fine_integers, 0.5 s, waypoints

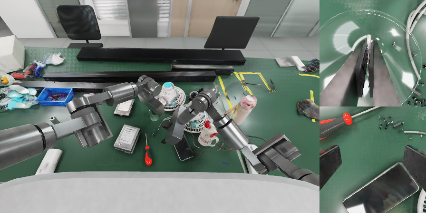R 448 -34 111, 11 35 -93, 96 -27 1, 74. L 636 28 44, 14 -15 -98, -71 -71 1, 3. Base. Head 0 52. Camera 59 2 821, 63 0 -77, 1 -100 1
44796,-3371,11088,-23019,-17490,-4504,7371,63601,2844,4373,28108,-11614,2896,287,0,0,0,10,9083

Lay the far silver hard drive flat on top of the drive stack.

44794,-3382,11079,-23034,-17475,-4507,7213,63665,2843,4148,28052,-11717,2919,1787,-2,0,1,2,9068
